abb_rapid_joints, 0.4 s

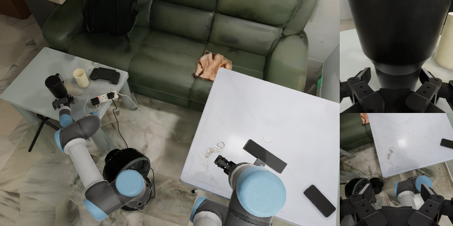R joints -181 -132 63 -43 -90 17, 44 -117 945, 37 0 -93, -27 -96 -11, 85. L joints -126 10 44 -212 -100 4, 462 1041 61, 67 63 -38, 68 -73 0, 85. Camera -197 -6 1645, 45 16 -88, 34 -94 0
T_ROB_R: MoveAbsJ [-180.5,-132.0,63.1,-43.0,-89.9,16.6], vmax, fine, tool0;
T_ROB_R: g_MoveTo 84.9;
T_ROB_L: MoveAbsJ [-126.1,10.2,44.2,-211.8,-99.9,4.1], vmax, fine, tool0;
T_ROB_L: g_MoveTo 84.7;

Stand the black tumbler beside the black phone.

T_ROB_L: MoveAbsJ [-126.4,11.7,41.0,-210.1,-99.7,3.9], vmax, fine, tool0;
T_ROB_L: g_MoveTo 84.8;
